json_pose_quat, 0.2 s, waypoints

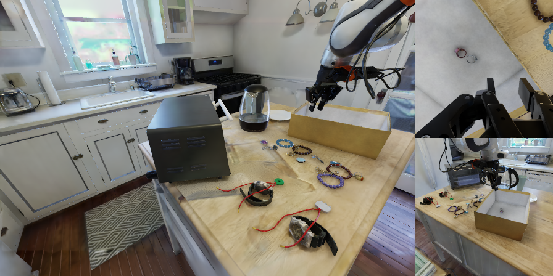R 546 -292 149, 15 -10 -98, 53 85 0, 34. Camera 302 467 382, 71 -53 -47, -63 -78 -6
{"arm": {"position": [0.546, -0.292, 0.149], "rotation": [0.086, 0.276, 0.957, -0.026], "gripper": 0.034}}

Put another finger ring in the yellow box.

{"arm": {"position": [0.546, -0.251, 0.147], "rotation": [0.078, 0.314, 0.946, -0.008]}}
